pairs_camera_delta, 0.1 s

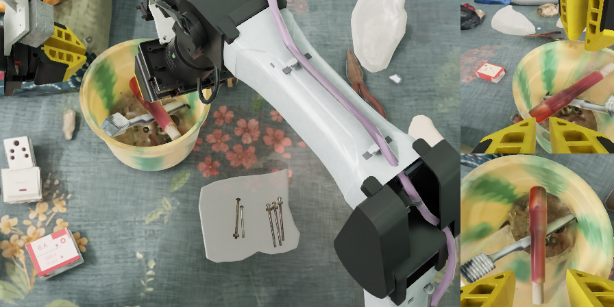R -77 -94 757, -34 17 92, 88 -29 38, 39. L -202 -129 771, 90 2 43, 15 93 -35, 10. Camera 850, 7 -35 -93

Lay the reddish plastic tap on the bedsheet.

R: grip=-1 | L: position x=+0 y=+0 z=+2 rotation rx=+0.0 ry=-0.3 rz=+0.1 grip=+1
